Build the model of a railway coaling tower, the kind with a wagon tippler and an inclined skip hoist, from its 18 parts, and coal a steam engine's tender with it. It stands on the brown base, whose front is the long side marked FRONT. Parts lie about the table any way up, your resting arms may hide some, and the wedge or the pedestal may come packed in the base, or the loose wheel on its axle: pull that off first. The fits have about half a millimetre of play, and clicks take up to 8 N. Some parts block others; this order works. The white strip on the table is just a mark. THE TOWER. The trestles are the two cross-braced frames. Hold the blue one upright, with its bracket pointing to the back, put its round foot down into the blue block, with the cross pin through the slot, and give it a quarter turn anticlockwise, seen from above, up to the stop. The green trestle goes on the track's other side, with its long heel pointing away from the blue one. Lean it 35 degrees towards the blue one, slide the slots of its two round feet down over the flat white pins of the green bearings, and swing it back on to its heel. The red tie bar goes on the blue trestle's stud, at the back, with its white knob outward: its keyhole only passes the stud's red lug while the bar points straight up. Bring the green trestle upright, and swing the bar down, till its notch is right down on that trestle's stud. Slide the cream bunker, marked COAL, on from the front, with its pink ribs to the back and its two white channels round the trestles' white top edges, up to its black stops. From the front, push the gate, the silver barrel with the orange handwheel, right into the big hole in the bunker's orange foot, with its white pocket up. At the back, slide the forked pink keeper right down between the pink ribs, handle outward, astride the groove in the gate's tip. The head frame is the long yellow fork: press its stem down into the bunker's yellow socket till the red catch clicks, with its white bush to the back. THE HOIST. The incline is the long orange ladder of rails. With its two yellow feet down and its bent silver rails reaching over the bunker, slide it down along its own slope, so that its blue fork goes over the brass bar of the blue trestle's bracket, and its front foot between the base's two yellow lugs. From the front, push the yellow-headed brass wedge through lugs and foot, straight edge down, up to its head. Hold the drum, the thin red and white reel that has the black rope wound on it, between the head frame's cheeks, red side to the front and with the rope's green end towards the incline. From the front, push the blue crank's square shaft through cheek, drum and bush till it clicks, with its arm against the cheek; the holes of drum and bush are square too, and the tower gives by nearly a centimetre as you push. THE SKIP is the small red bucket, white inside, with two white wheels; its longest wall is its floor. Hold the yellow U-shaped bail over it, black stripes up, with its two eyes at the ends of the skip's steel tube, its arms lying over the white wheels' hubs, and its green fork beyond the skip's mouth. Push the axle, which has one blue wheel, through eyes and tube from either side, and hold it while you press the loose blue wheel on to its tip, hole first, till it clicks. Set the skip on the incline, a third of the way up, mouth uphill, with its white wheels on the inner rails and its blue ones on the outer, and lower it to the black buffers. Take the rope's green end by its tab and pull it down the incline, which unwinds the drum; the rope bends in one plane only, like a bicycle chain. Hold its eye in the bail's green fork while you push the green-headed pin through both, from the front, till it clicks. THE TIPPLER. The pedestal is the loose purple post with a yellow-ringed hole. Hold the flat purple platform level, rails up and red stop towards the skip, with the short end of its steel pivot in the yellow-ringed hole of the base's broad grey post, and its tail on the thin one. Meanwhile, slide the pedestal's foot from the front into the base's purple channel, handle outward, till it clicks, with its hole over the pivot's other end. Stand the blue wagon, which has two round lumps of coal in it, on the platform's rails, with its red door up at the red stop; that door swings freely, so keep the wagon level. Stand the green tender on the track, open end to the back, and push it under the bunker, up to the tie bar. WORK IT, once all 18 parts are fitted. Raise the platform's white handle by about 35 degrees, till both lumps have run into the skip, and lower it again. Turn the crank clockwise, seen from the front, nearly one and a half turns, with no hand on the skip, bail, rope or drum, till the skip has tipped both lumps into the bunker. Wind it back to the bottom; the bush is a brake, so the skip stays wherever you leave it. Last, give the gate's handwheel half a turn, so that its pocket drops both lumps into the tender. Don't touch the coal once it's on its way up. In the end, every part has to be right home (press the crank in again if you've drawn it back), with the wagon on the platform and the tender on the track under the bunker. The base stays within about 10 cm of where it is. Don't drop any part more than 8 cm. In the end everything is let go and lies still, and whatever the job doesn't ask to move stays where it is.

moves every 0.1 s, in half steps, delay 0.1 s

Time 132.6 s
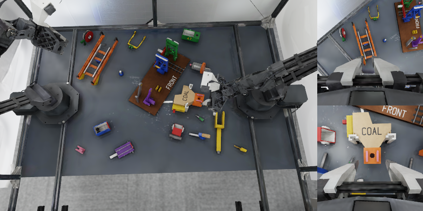C573 R543724327451587511522500598062 L409670362535585540576499436019

L502514508496500507500
L502512505497500505500
L500506504
L501504503
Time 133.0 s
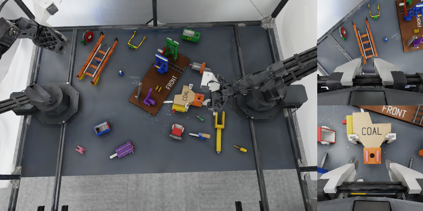C573 R543724327451587511522500598062 L409671363533586539577500436019

hold
hold
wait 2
R493510501
R486520504
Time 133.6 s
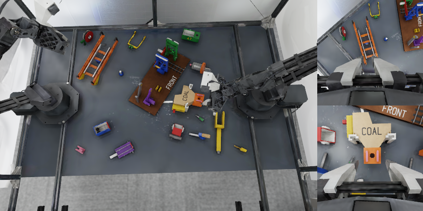C573 R543724326451587511522500598062 L409672363533586539576500436019

R484528505
R485530506
R485526506
R488520505
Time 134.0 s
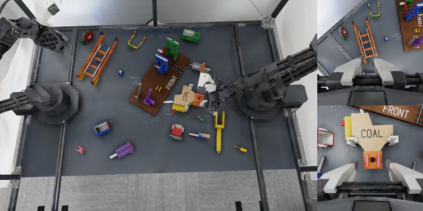C573 R540729327451587511523501597062 L409672363533586539576500435019

R491516504
R492516502
R492516502
R492516502
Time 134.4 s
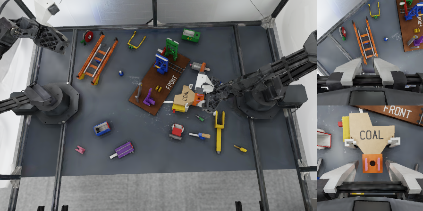C573 R539731327451587511522500597062 L409672363533586539576500435019

R492514502
R495510502
R496504503
hold
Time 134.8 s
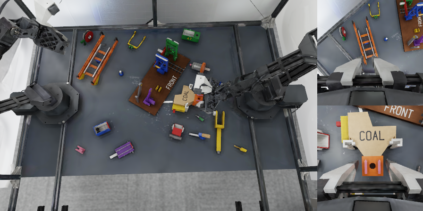C573 R538733328452587511522500598062 L409672363533586539576500435019

hold
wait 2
R497500501500500500460
R497500501500500500460
R497498501500500500460
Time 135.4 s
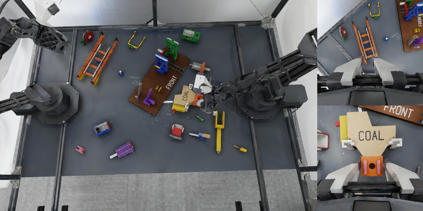C573 R538733328452587511523500597044 L409672363533586539576500435019

R497498501502500501460
R499500502500500500460
R498498499500500500460
hold
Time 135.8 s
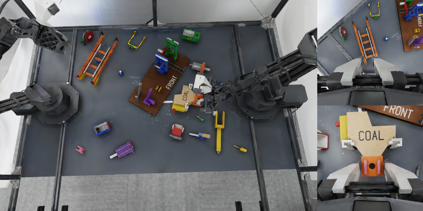C573 R538733328452587511522500597044 L409672363533586539576500435019

hold
hold
hold
R499492497
R501484498
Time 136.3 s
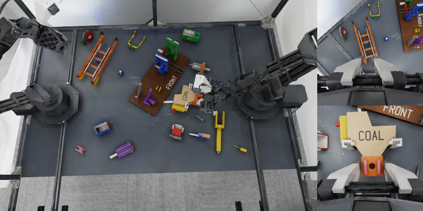C573 R538733328452587511523500597044 L409672363533586539576500435019

R499462497
R494442494497500505490
R482422471491494516490
R472408452489490524490
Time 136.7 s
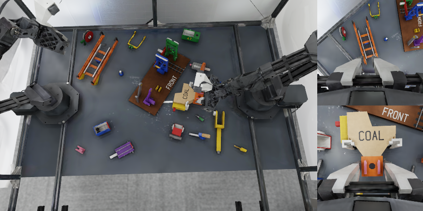C573 R537726328451586510521500598044 L409672363533586539576500435019

R469402437486484529490
R470398431485480531490
R476396432485480531490
R481394432484480532490
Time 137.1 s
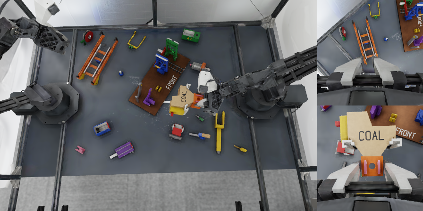C573 R532709317437577498510511599044 L409672363533586539576500435019

R490394432484480532490
R494392433482480531490
R498404442484482528490
R502416451487484523490
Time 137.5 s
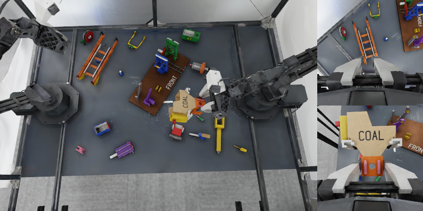C573 R531693306426565484497520598044 L409672363533586539576500435019

R500444470491490516490
R500470484495494509490
R497486494
R497488494
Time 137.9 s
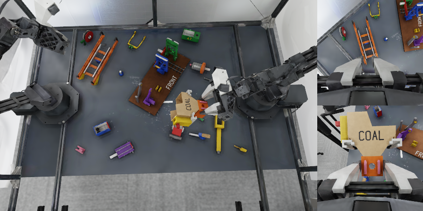C573 R531688303423561480492522597044 L409672363533586539576500435019

R496488495
R496488495
R497490496
R497492496
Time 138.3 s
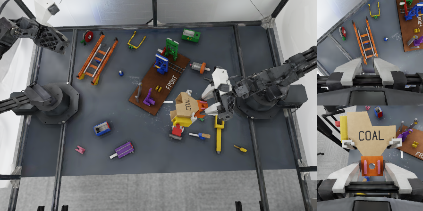C573 R531687303423560479491523597044 L409672363533586539576500435019

R499496497
hold
hold
hold
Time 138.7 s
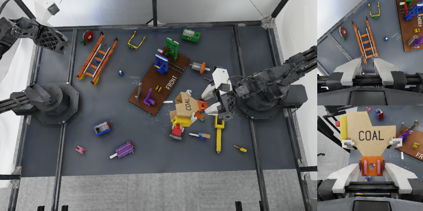C573 R531686303422559479491523597044 L409672363533586539576500435019

L512496516508504502540
L524494532516510504540
L544494548526518507529
L556488556531522506510
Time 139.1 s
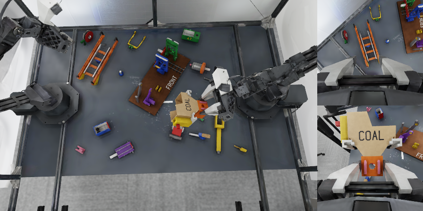C573 R531686302422559479491523597044 L412672368532584544573507432059

L543488542525516505500
L547484540526516503500
L556480543530522503500
L547480531523518499500
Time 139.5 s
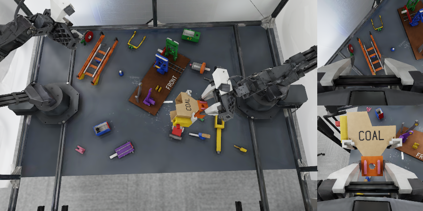C573 R531686302422559479491523597044 L421671375535578552564521426061

L553476528525518500500
L564474529530522500500
L582474525534530501500
L586470523535532499500
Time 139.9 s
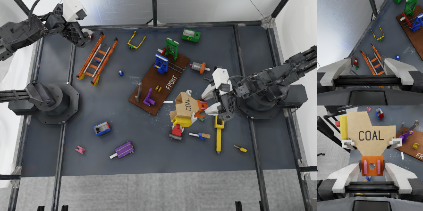C573 R531686302422559479491523597044 L431671380540571558553534422061

L586470514535534499500
L587470508533534498500
L560472504523522497500
L559474496521522496500
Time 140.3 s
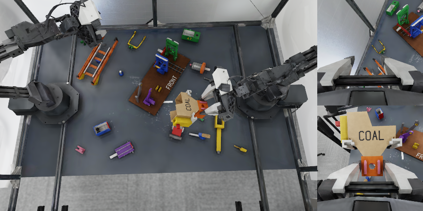C573 R531686302422559479491523597044 L445669382551561560537548420061

L570474493525526496500
L558474491519522495500
L560474483519524495500
L569474479522528494500
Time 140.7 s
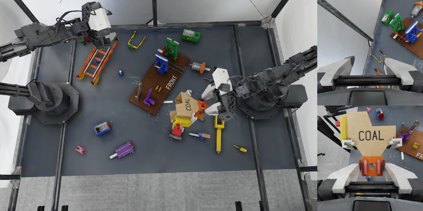C573 R531686302422559479491523597044 L454668380559555559526556421061

L555476483519522495500
L560476474519524495500
L566478468520528493500
L555476471516524493500
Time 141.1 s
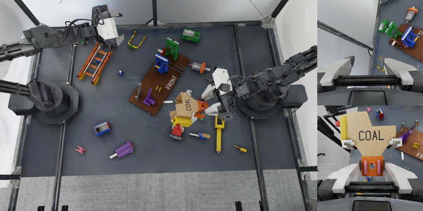C573 R531686302422559479491523597044 L465668377568549555513565425061

L555478467516526493500
L563478462518528492500
L554478466516524493500
L552480456516526493500
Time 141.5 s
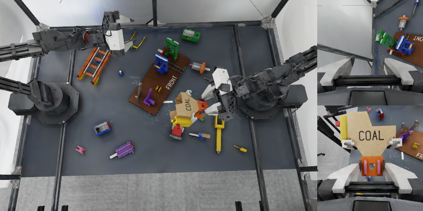C573 R531686302422559479491523597044 L474669370576544547502572430061

L555482451516528493500
L548480456511524492500
L550482448511526492500
L552484444512530491500
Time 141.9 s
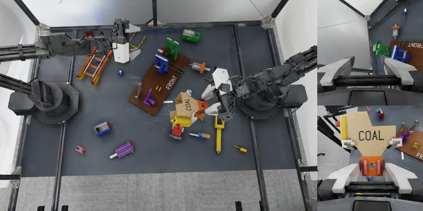C573 R531686302422559479491523597044 L482670364582541539493576436061

L544482449511526492500
L541482443509528491500
L542486437512530491500
L538486444509526491500
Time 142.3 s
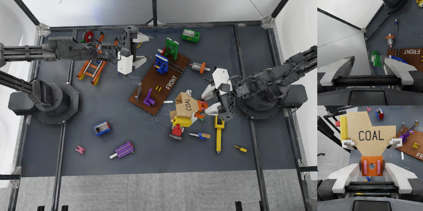C573 R531686302422559479491523597044 L490672353589537525482581445061

L537488438509526491500
L536488431509528491500
L531488437508526491500
L529488432506528490500
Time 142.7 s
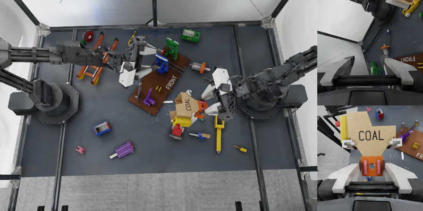C573 R531686302422559479491523597044 L496675342593536511472585455061

L528490429506528490500
L524490433503524490500
L519492428502526492500
L519494426502528492500
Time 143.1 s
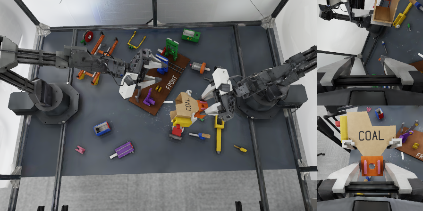C573 R531686302422559479491523597044 L500677332594534499468587463061

L516494431504526493500
L513492436502524492500
L513490443501522494500
L513488452501518494500
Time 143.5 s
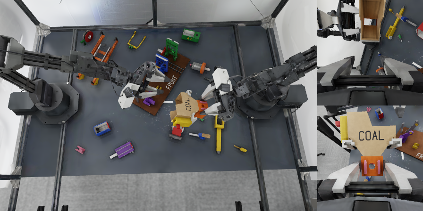C573 R531686302422559479491523597044 L502681320592534483462588472061

L511484460501514494500
L508480465499512493500
L506476478499508493500
L511476485499504493500
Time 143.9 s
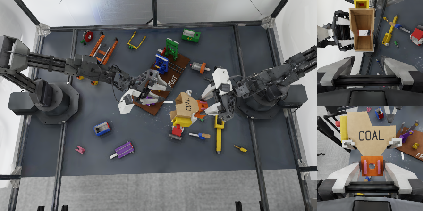C573 R531686302422559479491523597044 L503683314591534477461589476061

L517478491498502495500
L519476490497500494500
L519476490497500494500
L518476492495500493500
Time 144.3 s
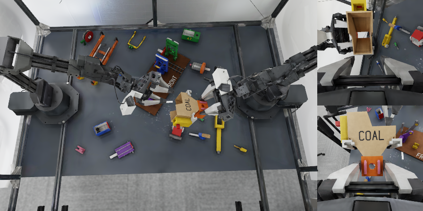C573 R531686302422559479491523597044 L505684313591534476460589478061

L516476493496500495500
L510472494496498495500
L506472497497498494500
L504472497497498494500
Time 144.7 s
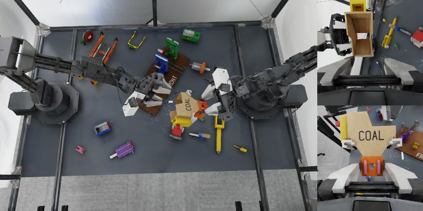C573 R531686302422559479491523597044 L507685312591535476460589478061

L504472497497498494500
L504472497496500495500
L502472497496500495500
L503474499497500494500
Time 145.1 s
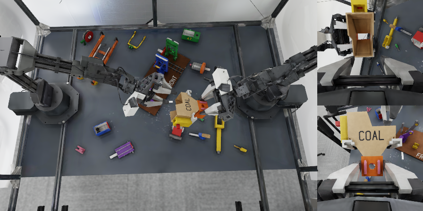C573 R531686302422559479491523597044 L507684312591534476461589477061

L501480498
L500482500
L499486502
L498492499
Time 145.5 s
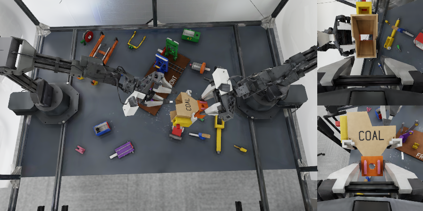C573 R531686302422559479491523597044 L508682312592532475462590477061

hold
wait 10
L505502498
L513504498
L511506497
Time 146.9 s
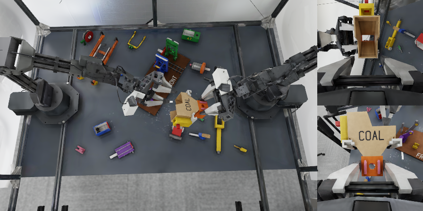C573 R531686302422559479491523597044 L508681312592531475464590476061

L514510496
L517514494
L520516493500498504500
L517514494
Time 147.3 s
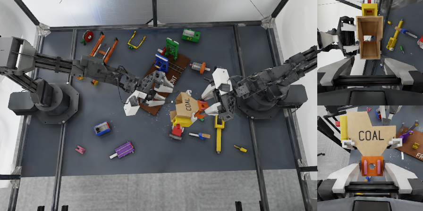C573 R531686302422559479491523597044 L510681312592530475464590476061

L512514495
L509512496
L506510497
L506512497
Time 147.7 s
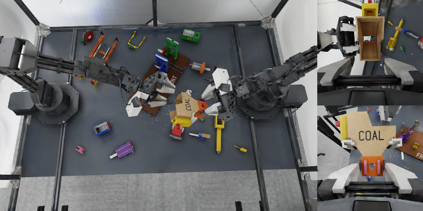C573 R531686302422559479491523597044 L511681311592531476464590476061

L505512498
L504512497
L504508497
L502506497
hold
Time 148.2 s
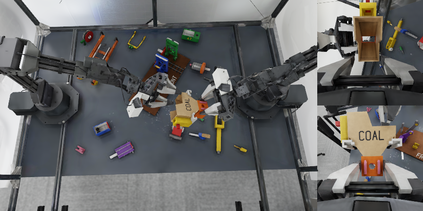C573 R531686302422559479491523597044 L511682311592532476463590476061

hold
hold
L507504499
L515504497
L518506496
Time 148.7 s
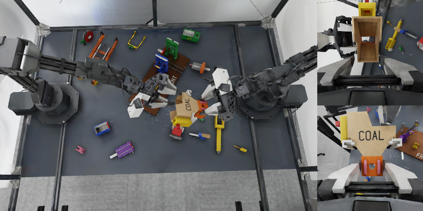C573 R531686302422559479491523597044 L512683311592532476462589476061

L516504495
L514502496
L514502496
L514504496
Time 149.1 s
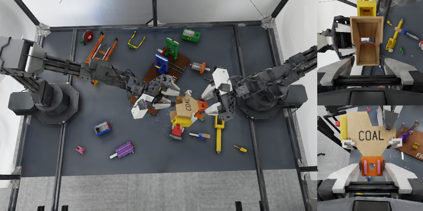C573 R531686302422559479491523597044 L515684310592532476462589476061

L509500496
L506500497
L508500498
L505500498
